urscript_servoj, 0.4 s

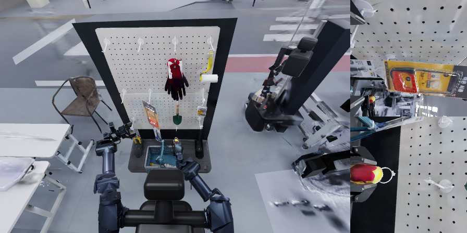R joints -15 -13 36 -106 -27 28 -34, 559 -28 275, 96 14 -24, 14 -99 -2, 32. L joints -39 25 5 -61 19 9 -80, 609 280 404, 44 -90 2, -90 -44 0, 107. Camera -107 -68 1318, 67 4 -74, 2 -100 -3
servoj([-0.2687, -0.2271, 0.6225, -1.8515, -0.4702, 0.4916, -0.6004]) # right
rq_move(178) # right
servoj([-0.6854, 0.4386, 0.0887, -1.0601, 0.3315, 0.1592, -1.3913]) # left
rq_move(0) # left

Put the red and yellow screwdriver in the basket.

servoj([-0.3833, -0.0217, 0.6187, -1.6346, -0.6325, 0.7859, -0.9640]) # right
rq_move(255) # right
